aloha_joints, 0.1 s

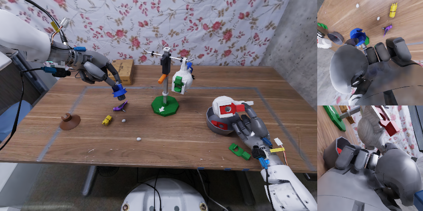R joints -89 -39 -14 -108 71 35 -2, 461 -274 172, 66 53 54, -71 20 67, 21, tips -38 -145 234, -38 -176 234, -13 -138 139, 5 -143 129, 24 -148 124. L joints 41 64 12 -124 -1 32 -49, 496 176 229, -29 -50 -82, 90 14 -41, 10, tips -51 158 221, -51 176 222, -25 148 130, -6 152 122, 12 163 111. Camera 111 24 538, 69 1 -73, 0 -100 -1
[0.714, 1.109, 0.214, -2.172, -0.011, 0.565, -0.856, 0.11, -0.051, 0.158, 0.221, -0.051, 0.176, 0.222, -0.025, 0.148, 0.130, -0.006, 0.152, 0.122, 0.012, 0.163, 0.111, -1.550, -0.680, -0.247, -1.890, 1.238, 0.606, -0.036, 0.22, -0.038, -0.145, 0.234, -0.038, -0.176, 0.234, -0.013, -0.138, 0.139, 0.005, -0.143, 0.129, 0.024, -0.148, 0.124]

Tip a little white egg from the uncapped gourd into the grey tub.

[0.714, 1.109, 0.214, -2.172, -0.012, 0.565, -0.856, 0.00, -0.051, 0.157, 0.221, -0.051, 0.176, 0.222, -0.025, 0.148, 0.130, -0.006, 0.152, 0.122, 0.012, 0.163, 0.111, -1.548, -0.679, -0.245, -1.888, 1.237, 0.609, -0.028, 0.00, -0.038, -0.145, 0.234, -0.038, -0.176, 0.234, -0.013, -0.138, 0.139, 0.005, -0.143, 0.129, 0.024, -0.148, 0.124]
